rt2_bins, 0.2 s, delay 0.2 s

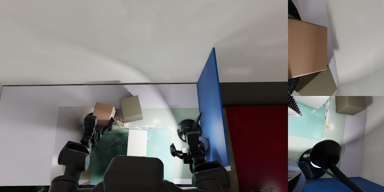R 271 -219 204, 58 10 -81, 15 -99 -1, 105. L 435 202 134, 79 -20 -59, -24 -97 0, 98. Camera 28 -30 1456, 37 0 -93, -1 -100 -1

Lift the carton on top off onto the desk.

0 128 128 128 128 128 128 0 136 133 120 128 129 131 118
